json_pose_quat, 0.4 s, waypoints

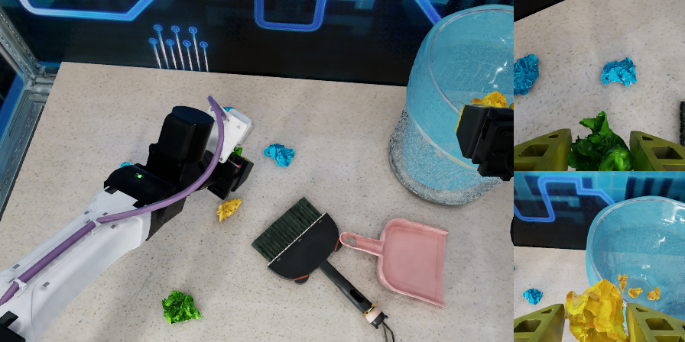R 456 -241 368, 87 7 -49, 9 -100 1, 39. L 504 75 124, 62 -38 -69, -52 -85 1, 37. Camera 167 7 759, 44 3 -90, 9 -100 1
{"right": {"position": [0.456, -0.241, 0.368], "rotation": [0.018, -0.861, -0.042, -0.506], "gripper": 0.039}, "left": {"position": [0.504, 0.075, 0.124], "rotation": [0.110, 0.885, -0.247, 0.378], "gripper": 0.037}}

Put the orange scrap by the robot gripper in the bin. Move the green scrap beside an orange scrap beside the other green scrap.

{"right": {"position": [0.592, -0.326, 0.353], "rotation": [-0.014, -0.848, 0.013, -0.529], "gripper": 0.034}, "left": {"position": [0.407, 0.085, 0.124], "rotation": [0.145, 0.850, -0.365, 0.352], "gripper": 0.032}}
